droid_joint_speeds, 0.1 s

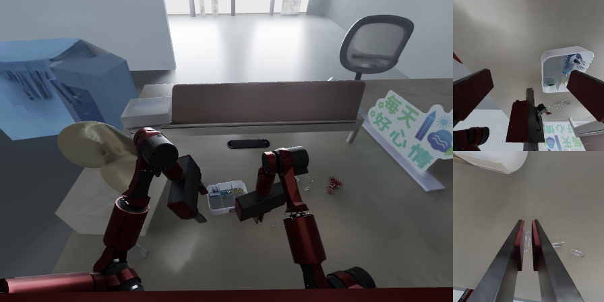R joints 130 -110 -95 -75 -13 117 -10, 455 -111 23, 0 0 -100, 37 -93 0, 8. L joints -110 -116 128 -108 -10 125 -141, 448 72 127, 0 -34 -94, 100 1 0, 92. Torso joints 554. Base. Head 0 45. Camera 92 -5 717, 71 0 -71, -1 -100 -1

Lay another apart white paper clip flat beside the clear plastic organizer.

[-0.03, 0.01, 0.00, 0.05, 0.00, -0.08, 0.01, 0.96, 0.00, 0.00, 0.00, 0.00, 0.00, 0.00, 0.00, 0.01, 0.000, 0.000, 0.000, 0.00, 0.00, 0.00]
